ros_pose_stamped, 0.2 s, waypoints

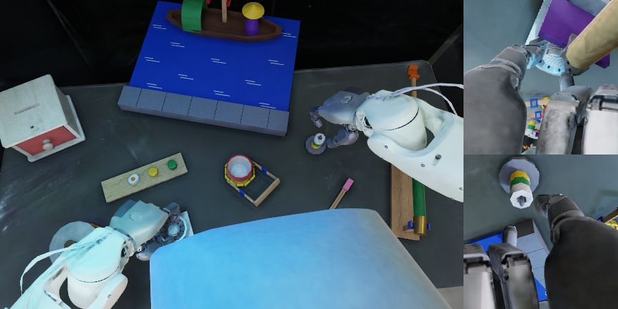R 477 -212 87, 0 0 -100, -98 -19 0, 34, tips -44 -74 199, -40 -115 198, -20 -77 98, -1 -80 91, 17 -86 81. L 294 169 51, -3 -21 -98, 99 -15 0, 32, tips -47 78 197, -45 117 196, -20 75 101, 0 78 94, 18 84 83. Camera 173 44 791, 36 -4 -93, -11 -99 0
right_pose: {position: {x: 0.4766, y: -0.2122, z: 0.0871}, orientation: {x: -0.770, y: 0.638, z: 0.001, w: 0.001}}
right_gripper: {position: 0.0340}
right_thumb: {thumb_x: -0.0436, thumb_y: -0.0741, thumb_z: 0.1994}
right_index: {index_x: -0.0398, index_y: -0.1147, index_z: 0.1981}
right_middle: {middle_x: -0.0202, middle_y: -0.0769, middle_z: 0.0983}
right_ring: {ring_x: -0.0006, ring_y: -0.0800, ring_z: 0.0914}
right_little: {little_x: 0.0168, little_y: -0.0863, little_z: 0.0809}
left_pose: {position: {x: 0.2940, y: 0.1690, z: 0.0515}, orientation: {x: 0.756, y: 0.647, z: -0.079, w: 0.068}}
left_gripper: {position: 0.0316}
left_thumb: {thumb_x: -0.0469, thumb_y: 0.0780, thumb_z: 0.1966}
left_index: {index_x: -0.0452, index_y: 0.1172, index_z: 0.1963}
left_middle: {middle_x: -0.0203, middle_y: 0.0753, middle_z: 0.1006}
left_ring: {ring_x: 0.0005, ring_y: 0.0778, ring_z: 0.0945}
left_little: {little_x: 0.0183, little_y: 0.0839, little_z: 0.0829}

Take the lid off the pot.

right_pose: {position: {x: 0.4766, y: -0.2122, z: 0.0871}, orientation: {x: -0.770, y: 0.639, z: 0.001, w: 0.002}}
right_gripper: {position: 0.0364}
right_thumb: {thumb_x: -0.0435, thumb_y: -0.0743, thumb_z: 0.1993}
right_index: {index_x: -0.0395, index_y: -0.1140, index_z: 0.1978}
left_pose: {position: {x: 0.2940, y: 0.1687, z: 0.0675}, orientation: {x: 0.756, y: 0.646, z: -0.079, w: 0.068}}
left_gripper: {position: 0.0340}
